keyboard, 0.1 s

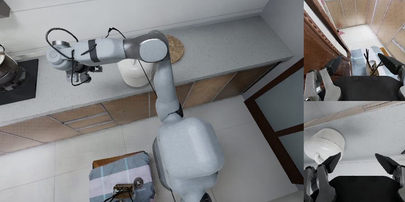R -341 706 510, -2 88 47, -100 1 -6, 100. L -231 1058 -248, -81 58 -7, -6 3 100, 100. Camera 1382, 0 91 41, 100 0 0

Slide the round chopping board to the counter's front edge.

R> d1 r1 w1
